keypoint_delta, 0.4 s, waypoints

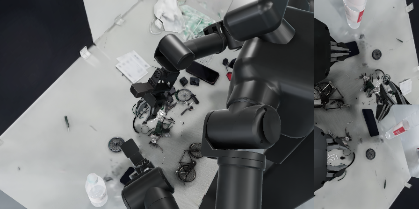R -53 996 605, -41 86 -29, -58 1 82, 52. L -69 993 351, -27 90 34, 79 0 61, 8. Camera 1071, 0 84 55, 100 0 0

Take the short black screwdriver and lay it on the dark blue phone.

R501505501494500506502499498 L500504501495499495505499503
